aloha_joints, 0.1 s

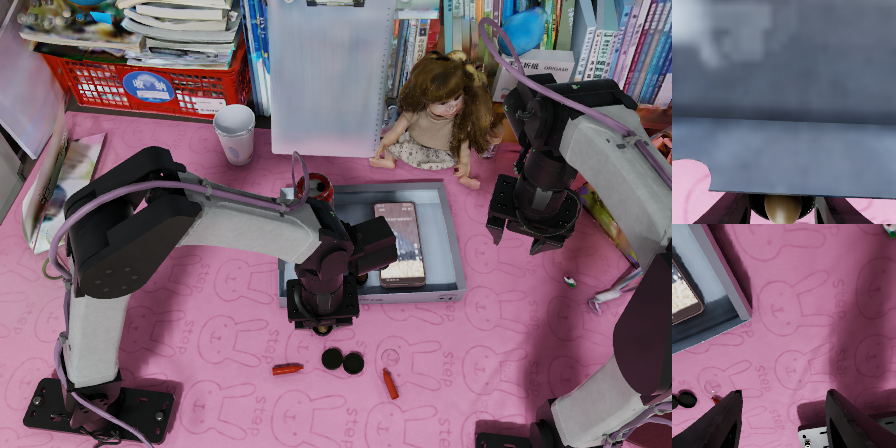R joints 16 88 80 -82 0 29, 251 -239 182, 0 0 -100, -22 -97 0, 43. L joints -59 113 70 -48 0 -71, 176 21 14, -1 1 -100, 21 -98 -1, 32. Camera -213 -49 834, 58 7 -81, 12 -99 0
[-1.025, 1.967, 1.220, -0.838, 0.002, -1.238, 0.35, 0.273, 1.537, 1.393, -1.433, -0.006, 0.500, 0.49]

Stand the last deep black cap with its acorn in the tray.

[-1.017, 1.887, 1.332, -1.027, 0.002, -1.219, 0.26, 0.273, 1.537, 1.393, -1.433, -0.006, 0.500, 0.50]
